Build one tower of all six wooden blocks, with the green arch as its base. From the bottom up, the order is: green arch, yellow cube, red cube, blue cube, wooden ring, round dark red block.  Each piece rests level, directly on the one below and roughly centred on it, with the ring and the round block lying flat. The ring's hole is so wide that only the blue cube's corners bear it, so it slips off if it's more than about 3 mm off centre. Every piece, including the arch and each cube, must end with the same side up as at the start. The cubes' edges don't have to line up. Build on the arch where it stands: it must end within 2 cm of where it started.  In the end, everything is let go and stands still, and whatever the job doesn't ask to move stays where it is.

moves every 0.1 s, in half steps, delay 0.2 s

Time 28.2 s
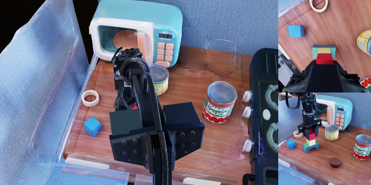C553 R493663361501600500433501425029

hold
hold
hold
R500500500500500500528
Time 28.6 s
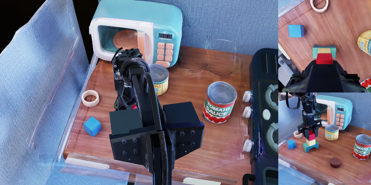C553 R493663360501600500434500425029

R500500500500500500528
R500500500500500500523
R498500499500500500505
hold
hold
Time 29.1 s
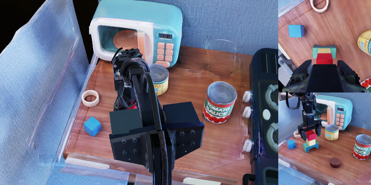C553 R493663360501600500434500425055

hold
R499472502502500501500
R500442506
R484422503
R466410500
R428450495508502502500
R387498491506500502500
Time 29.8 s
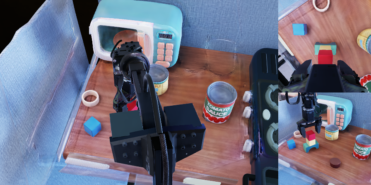C553 R492657360501600497433498426055

R393548480
R411578475498494499500
R450586479494498498500
R477576486494498498500
